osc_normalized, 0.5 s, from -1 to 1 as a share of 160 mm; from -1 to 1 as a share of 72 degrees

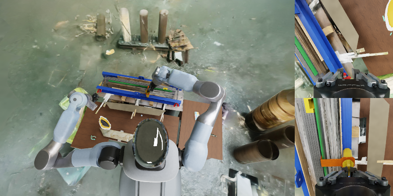R 537 38 697, 7 38 -92, -98 19 1, 6. L 437 414 743, 50 -5 -87, -66 63 -41, 21. Camera -101 0 1794, 46 3 -88, 4 -100 -2

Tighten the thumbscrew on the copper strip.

[-0.006, 0.000, -0.006, 0.001, -0.002, -0.459, 1.00, 0.000, 0.000, 0.000, 0.000, 0.000, 0.000, 0.61]
